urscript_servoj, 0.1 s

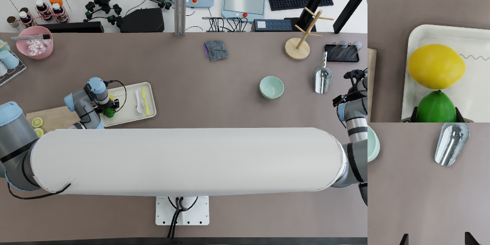R joints 89 -102 102 -86 137 -7, 413 -793 209, 2 5 -100, 18 -98 -4, 88. L joints -43 -102 -95 -110 -119 -75, 456 397 32, 0 0 -100, 30 -95 0, 58. Camera -187 21 1591, 35 -2 -94, -2 -100 1
servoj([1.5555, -1.7826, 1.7749, -1.5060, 2.3957, -0.1157]) # right
rq_move(0) # right
servoj([-0.7472, -1.7874, -1.6556, -1.9196, -2.0699, -1.3177]) # left
rq_move(86) # left

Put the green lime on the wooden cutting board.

rq_move(117) # right
servoj([-0.7584, -1.7815, -1.6861, -1.8900, -2.0765, -1.3076]) # left
rq_move(202) # left
